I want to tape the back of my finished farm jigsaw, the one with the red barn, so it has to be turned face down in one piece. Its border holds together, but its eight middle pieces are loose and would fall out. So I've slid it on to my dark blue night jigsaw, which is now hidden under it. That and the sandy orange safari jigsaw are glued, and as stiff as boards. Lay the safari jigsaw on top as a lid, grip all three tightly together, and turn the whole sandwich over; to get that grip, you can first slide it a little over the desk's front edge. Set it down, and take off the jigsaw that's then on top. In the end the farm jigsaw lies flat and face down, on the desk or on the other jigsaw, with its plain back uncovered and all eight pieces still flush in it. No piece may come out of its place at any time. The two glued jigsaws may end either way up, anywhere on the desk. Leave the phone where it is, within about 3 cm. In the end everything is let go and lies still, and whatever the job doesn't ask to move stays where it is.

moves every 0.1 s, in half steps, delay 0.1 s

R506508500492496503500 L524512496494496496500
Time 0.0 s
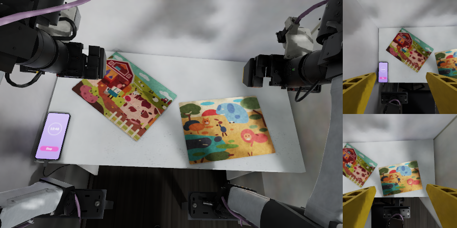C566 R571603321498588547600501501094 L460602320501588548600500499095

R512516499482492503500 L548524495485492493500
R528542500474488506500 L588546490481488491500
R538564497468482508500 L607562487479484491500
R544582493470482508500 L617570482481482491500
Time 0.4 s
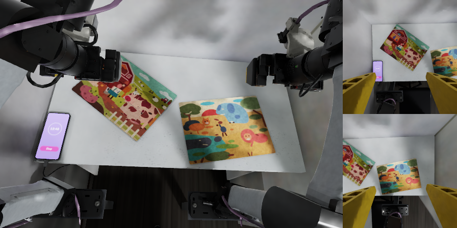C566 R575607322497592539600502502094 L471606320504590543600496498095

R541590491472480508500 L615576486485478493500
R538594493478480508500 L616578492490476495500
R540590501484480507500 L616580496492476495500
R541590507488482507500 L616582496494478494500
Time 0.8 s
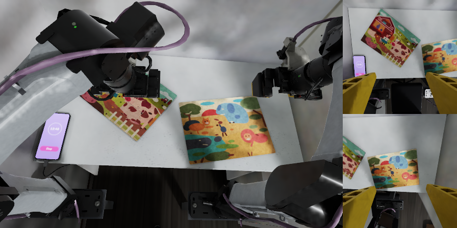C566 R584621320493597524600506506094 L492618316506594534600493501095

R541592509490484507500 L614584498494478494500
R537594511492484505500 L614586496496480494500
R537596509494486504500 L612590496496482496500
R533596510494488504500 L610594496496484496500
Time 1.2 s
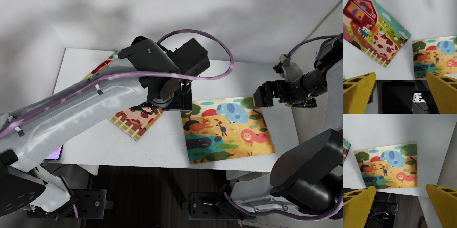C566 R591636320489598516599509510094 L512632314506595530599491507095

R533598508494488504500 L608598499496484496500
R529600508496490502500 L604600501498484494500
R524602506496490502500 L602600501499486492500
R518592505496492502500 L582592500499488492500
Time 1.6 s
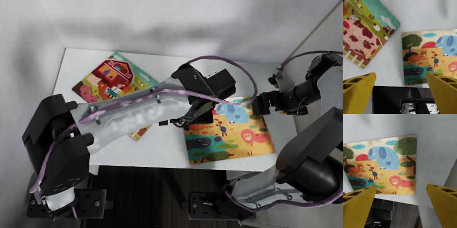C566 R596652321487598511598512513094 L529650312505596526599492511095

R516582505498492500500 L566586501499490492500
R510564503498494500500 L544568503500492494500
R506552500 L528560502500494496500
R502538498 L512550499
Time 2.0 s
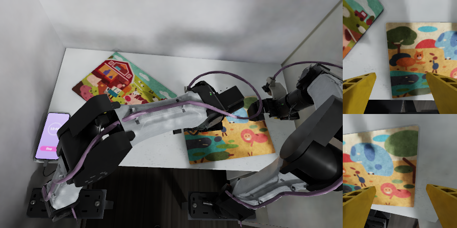C566 R599664322486599510598512515094 L539663313508596526598488515095

R500530494 L502544494
R497522492 L495534492496498504500
R495516490 L493526490496498504500
R495514488494498504500 L491522489494498506500
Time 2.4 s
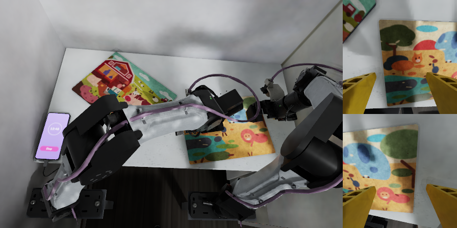C566 R599667323487599511598511516094 L541667313510596528598485515095

R493512486494498504500 L489520489494498506500
R493512484494498504500 L489520489495498508500
R491512485494498504500 L489520489495498508500
R491512485494498504500 L489520489495500508500
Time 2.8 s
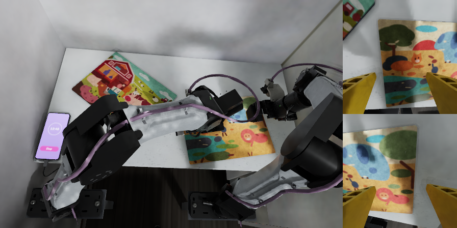C566 R600668323488599512598511516094 L541667313510596528598485516095

R491510485494498504500 L489518489495500508500
R491508487494498504500 L489518489495500508500
R493508486494498504500 L489518489495500508500
R491508487494498504500 L489518489495500508500
R491508487494498504500 L489518489495500508500
R491508487494498504500 L489518489495500508500
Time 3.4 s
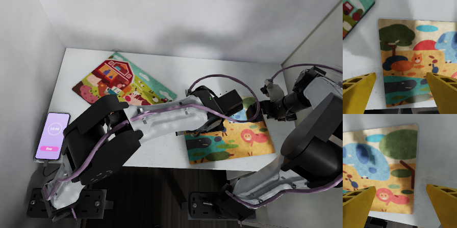C566 R600668323487599512598511516094 L541667313510596527598485516095

R491508487494498504500 L491514491496500506500
R491508487494498504500 L493508492
R493508486494498504500 L494502494
R495506490494498504500 L492502497
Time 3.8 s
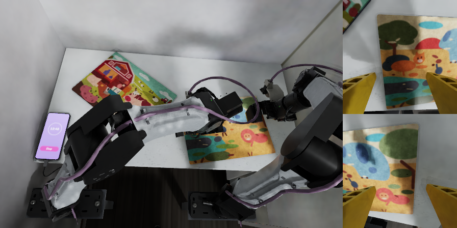C566 R599668323487599511598511516094 L541669313509596526598487516095

R495504492 L492502497
R495504492 L492502497
R496500494 L492502497
R496500494 L492502497
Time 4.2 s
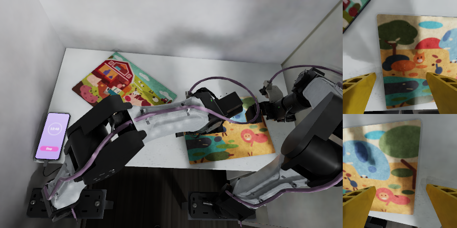C566 R599669322487599510598512517094 L541669313509596526598487516095

R496500494 L492502497
R496500494 L494500498
R496500494 L496498498
R496500494
R498500496
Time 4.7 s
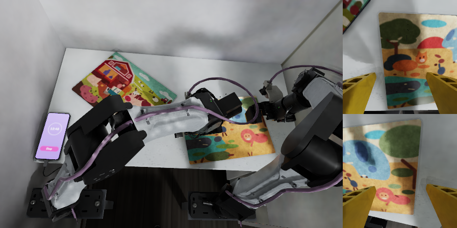C566 R599669322486599510598512517094 L540670312508596526598488516095

hold
hold
hold
hold
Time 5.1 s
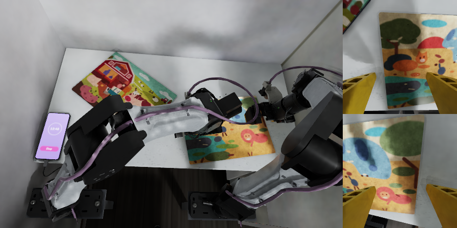C566 R599669321485599508598513517094 L540670312507596526598488516095

R502496502
R502502504 L500502502
R502508504 L500508502
R500512504 L502512502
R502516504 L504514504
R502520504 L506516506
R500522502 L506518506
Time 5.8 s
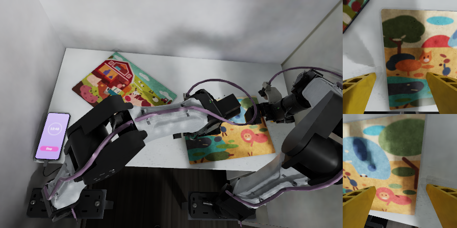C566 R599670321485599508598513516094 L539671311506597525598490516095

R500524502 L508520505
R500524502 L508522505
R500522504 L508522505
R500522502 L508526505
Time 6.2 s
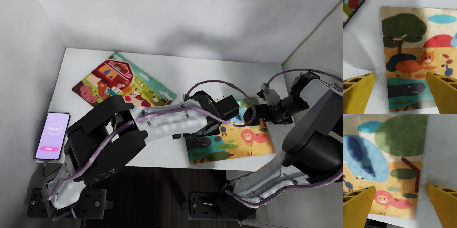C566 R599673321485599508598514516094 L539672311507597525598489516095

R500522502 L508530505
R500500500500500500500 L500500500
R500500500 L500500500
R500498500 L500498500
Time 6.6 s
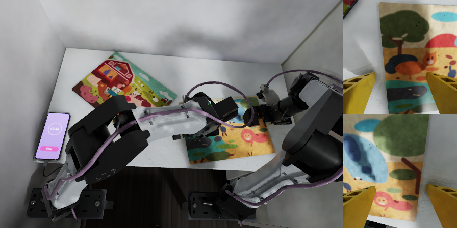C566 R599674321485599508598514516094 L539674311507597525598489516095

L502498502
R492506497 L510504501498500498500
R481512489 L520512499
R463512481497502508500 L542504503499502492500
R448512474493502515500 L563496508501502484500
R436512466488500523500 L575490511504504476500
R421512459484500529500 L577482515506504470500
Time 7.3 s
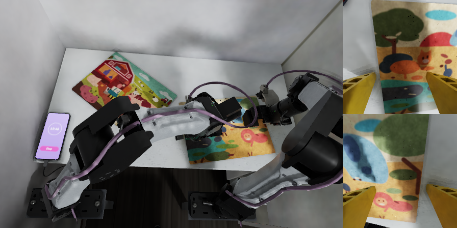C566 R598674321486599510598512517094 L542674311509596525598487516095

R429504465486500527500 L563474518508502473500
R436500470490500523500 L556466520508502475500
R440486472490500523500 L552454520508502477500
R442474472490500523500 L552440520510502477500
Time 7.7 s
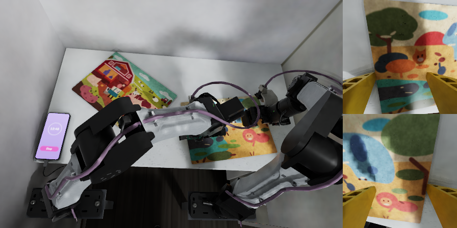C566 R597674321485598510598513517094 L545673311512596525598484515095

R442458474492500523500 L552426520510502477500
R444442478493500521500 L554414522510502475500
R449446483495500518500 L558418524512502473500
R449456485497500518500 L560426524512502471500
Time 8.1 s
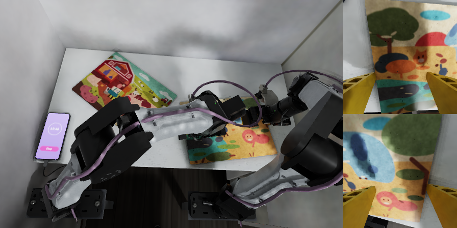C566 R596671320484598507597515517094 L544671311509597524598487515095

R449472483495500518500 L558434524512502471500
R449480483495500518500 L558438524514502471500
R451480487497500518500 L560436526514502469500
R451480487497500518500 L562438526514502469500
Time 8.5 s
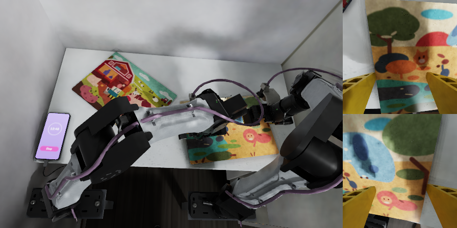C566 R596669319483598507597515516094 L544670311508597523598488515095

R451480487497500518500 L562438526514502469500
R451480487497500518500 L562438526514502469500
R451480489497500518500 L562436526514502469500
R453480489497500516500 L562436526514502469500
R453482489497500516500 L562440526514502469500
R453484487497500518500 L564442526514502469500
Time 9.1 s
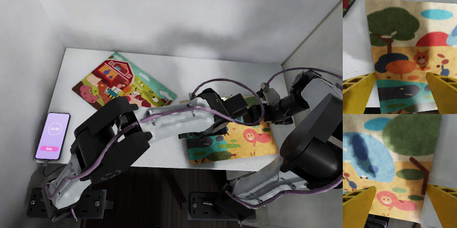C566 R596669319483598507597515516094 L543669311508597523598489515095

R455484487497500518500 L564444526514502469500
R455484487497500518500 L564444526514502469500
R455484487497500518500 L564446526514502467500
R455484487497500518500 L564446526514502467500
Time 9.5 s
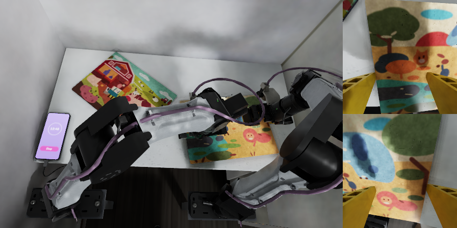C566 R596669319483598507597515516094 L543669311507597523598489515095

R433478491497506516500 L539442537514508469500
R411474494499510516500 L513436549514514469500
R391480495497516516500 L490440559514522469500
R387490496497520516500 L484448563514528469500
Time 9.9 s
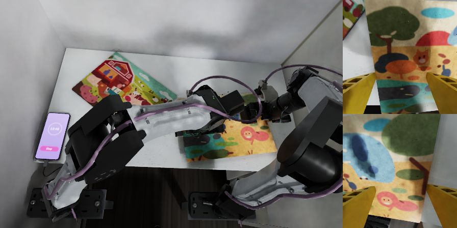C566 R591666320485598508598514515095 L539667312507597524599490514095

R416498496497520516500 L514458553514526467500
R420500502501522516500 L518466553514528469500
R421496511505522514500 L515472547514532469500
R417494514507520512500 L511472543512532469500
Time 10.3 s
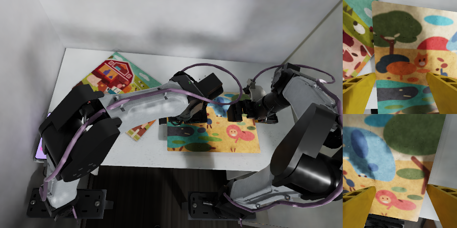C566 R580666319484598507599516506095 L527665320508597523599490508095

R411492522509520511500 L505468548512532469500
R412492526511522511500 L503468550512536469500
R410494528511524511500 L497470548510538469500
R406494533513524509500 L493474549510538469500
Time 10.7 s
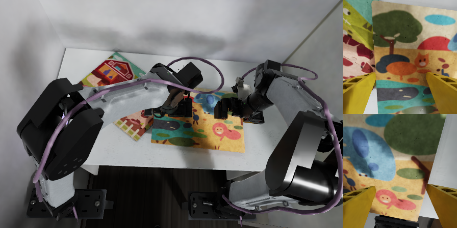C566 R569665320484598508599516498095 L516666325509597522600491499095

R404492537515526509500 L491474547508540471500
R405490543517528509500 L489476545508542471500
R427488541517524509500 L512476533508538471500
R425486547521524509500 L510480529506538472500
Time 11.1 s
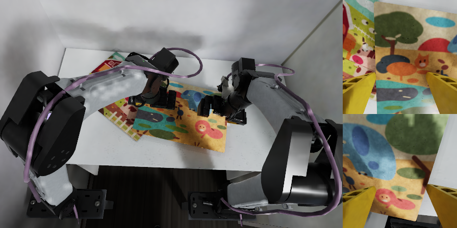C566 R555666320485599507598516489095 L503666332511597520599491490095

R420486554523526508500 L502482528504540474500
R404484561527526508500 L486486531502540474500
R418482562527522508500 L497486520502536474500
R418482568529524510500 L499488516500538476500
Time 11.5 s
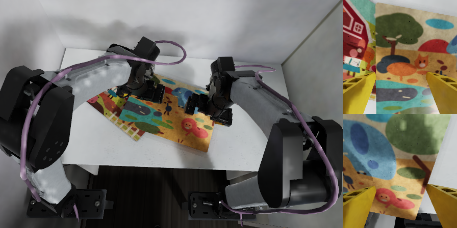C566 R544666320486599507597515480095 L494666338514597519597489480095

R417482574529528510500 L495492514498538476500
R401480583531528510500 L481494517496538478500
R414480586533524510500 L491496513495534480500
R414480588533526510500 L491498511495534480500
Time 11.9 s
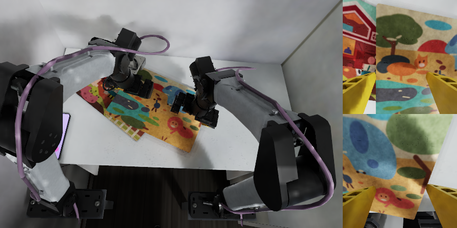C566 R533666319487599508595514471095 L485665343518597519595488470095

R410480588533528512500 L491506511491536481500
R396480591533528512500 L477514510487536483500
R386480592535530514500 L471516510487536485500
R386482594535532514500 L470516506485536485500
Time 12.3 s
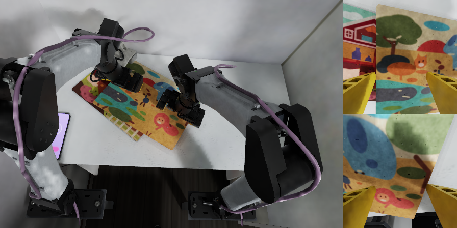C566 R522666321489599509592513462095 L476665349521596518591487461095

R400480591535530514500 L480516497485534483500
R404480593535530514500 L486518495485532483500
R410480590535528514500 L489518489483530483500
R414482588533524514500 L493518486483528483500
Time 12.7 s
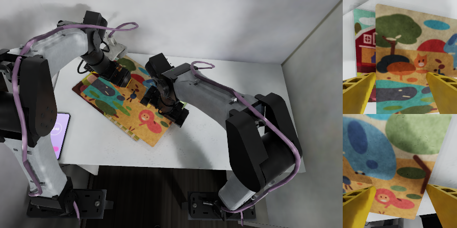C566 R509667323489599511587515453095 L468666354524596514587486452095

R439488572529520510500 L493518488487522487500
R464498559522520502500 L486518495489516491500
R474504552518520499500 L482516497491514493500
R474502554520518499500 L482516501494512494500
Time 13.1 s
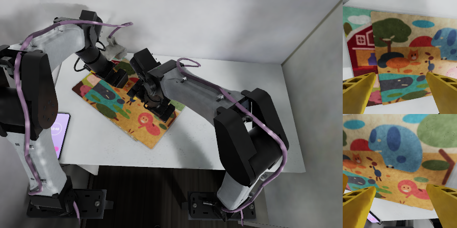C566 R499665327485597517583522449095 L467666353529595508581481444095

R475500550520516499500 L486516499494510494500
R481500547520514499500 L488518499492510495500
R481500549520514499500 L488518499492508495500
R481500549520514497500 L488518499492508495500
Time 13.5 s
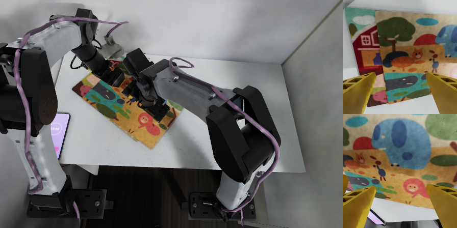C566 R495666328485597518581523446095 L464667355529596507579481442095

R481500549520512497500 L488518497492508495500
R487500549518510497500 L492516497494506494500
R497500546518510497500 L498514494494504494500
R501502544518508497500 L499514492493504492500
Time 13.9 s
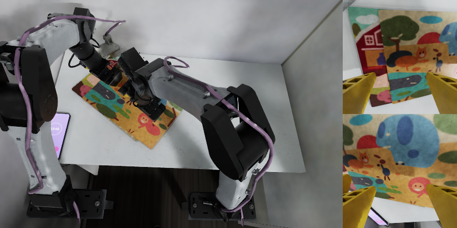C566 R492666329485597518580523444095 L462667356529596506578481440095

R503502542518508495500 L499514492491504493500
R503502542518508495500 L499514492494502494500
R503502542518508495500 L499514492494502494500
R503502542518508497500 L501514492494502494500
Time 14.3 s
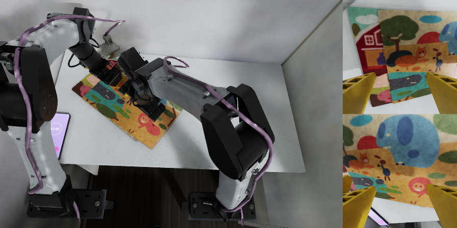C566 R492666329485597519579523444095 L462667356529596506577480440095

R503502542518506497500 L501514492494502494500
R503502542518506497500 L501514492494502494500
R503502542518506497500 L501514492494502494500
R501502542518506497500 L501514492494502494500
R503502542518506497500 L499514492494502494500
R501502540516506497500 L500514494494502496500
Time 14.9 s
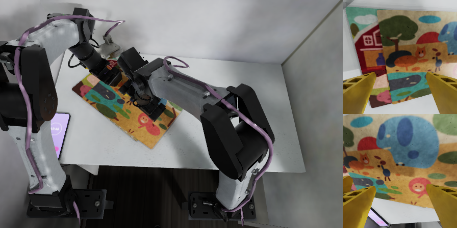C566 R492666329485597519579523443095 L463668355530595505577479439095

R501500538516506497500 L500508496
R501502538516506497500
R499500538516506499500
R498498536516506499500
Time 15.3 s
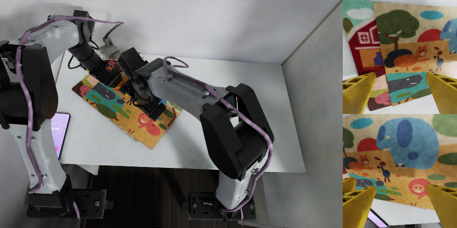C566 R493666330486597520579523443095 L462669355531595503576477439095

R498500536514506499500
R498500536514506499500
R498500536514504499500
R498498536516504499500
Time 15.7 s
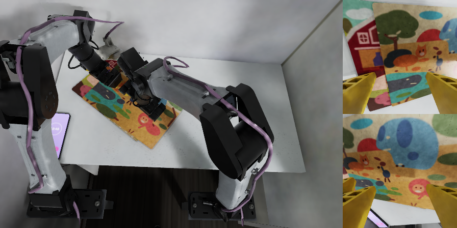C566 R493666330486597520579523443095 L463669355531595502576477439095

R498498536516504499500
R498498536514506499500
R498498536514506499500
R498498536516506499500
R517500521512504495500 L484496499498498506500
R537500507510502493500 L470492496497498512500
R567506483505502488500 L441496494495498518500
R588502466505500488500 L419502490495500520500
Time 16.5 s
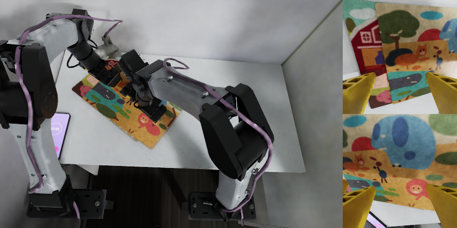C566 R495668327488598517580520443095 L461668355530595502577477440095

R586492470507498489500 L415510486493500521500
R577492479509498491500 L421514483493502519500
R556500494511496491500 L441514486495504516500
R544510499511496491500 L457514489497504514500
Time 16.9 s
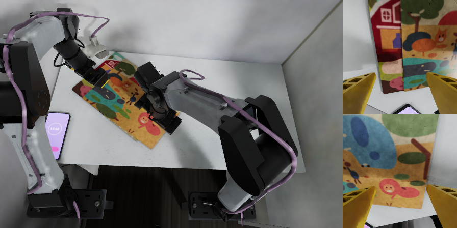C566 R507670318493599512581513442095 L449669354524597501579481442095

R529510512512498493500 L471512492499504512500
R520506523516498497500 L479516491497502510500
R512496531518500499500 L483514491497502508500
R508492534518500499500 L487514493496502506500
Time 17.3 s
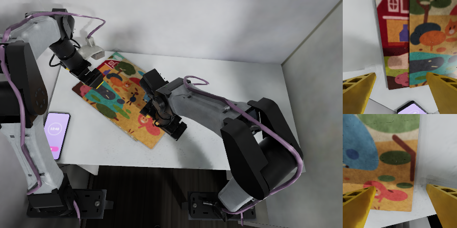C566 R512673314496600509582509444095 L445670354521598500579484441095

R506488534518500499500 L489512493498500506500
R506488534518502499500 L491510493498500506500
R506488534518502501500 L491508493498500506500
R506488534518502501500 L491508493498500506500
R506488534518502499500 L491508493
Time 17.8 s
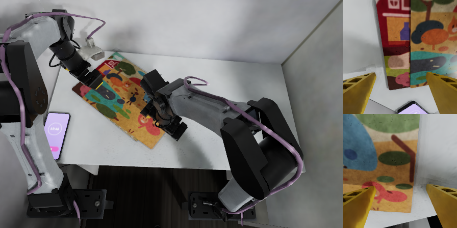C566 R512673314496599509582509444095 L445670353520598500579484440095

R506488532518502499500 L491508493
R506488532518502499500 L491508493
R506488532518502499500 L494506494
R506488532518502499500 L496504498
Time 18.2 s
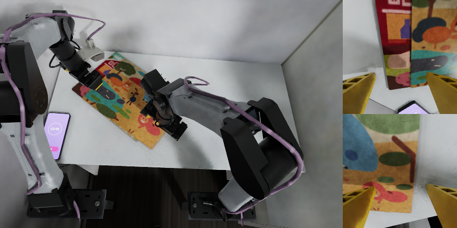C566 R512673314496599509582509444095 L444671353519598499579484441095

R506488532518502499500
R506490526514500499500
R505494518510500499500
R503498510
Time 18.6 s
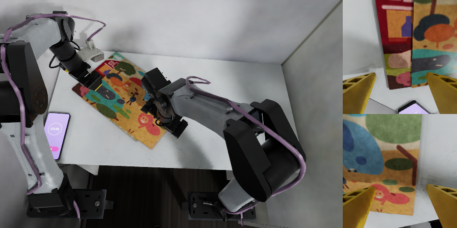C566 R512672317496599515582512444095 L444671353518598499579485441095

R500500504
hold
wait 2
R500504502504500504500
R500508502507500508500
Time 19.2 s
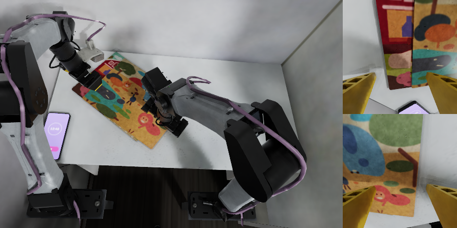C566 R512672318496599517582513444095 L444671353518598499579485440095

R496510504504500506500
R489508511502500506500
R475504520504500506500
R468504524
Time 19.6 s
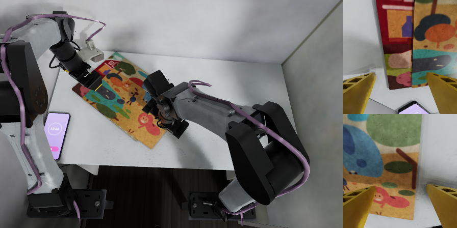C566 R513673318494598519582515444095 L444671353518598499579485440095

R452502531502500506500
R438502538502502506500
R434506533500504504500
R436508528498506504500
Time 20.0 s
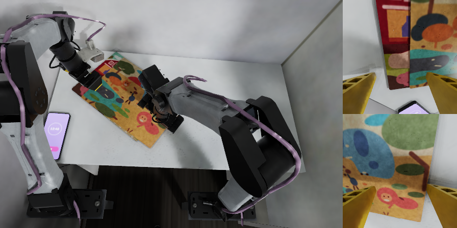C566 R507672323492597522581519445095 L444671353518598499579485440095

R444510524498508502500
R449510520496508500500
R459512513496508498500
R467512510496506498500
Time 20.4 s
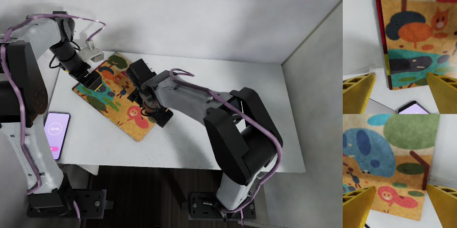C566 R499671327491597523580521444095 L444671353518598499579485440095

R480514503496506498500
R488516499494504498500
R494516496494504496500
R494516496494502496500
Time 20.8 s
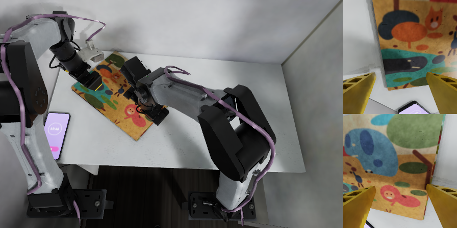C566 R496671329490597524579522442095 L444671353518598499579485440095

R513518481492502495500
R534518466489502491500
R542504463491492491500
R544490467493484492500
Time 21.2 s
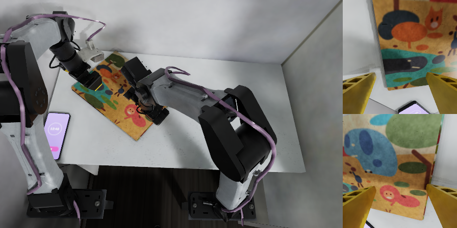C566 R498671327491597523579521442094 L444671353518598499579485440095

R561462484498470494500
R576440501502460500500
R586440504502458500500
R584454498498458498500
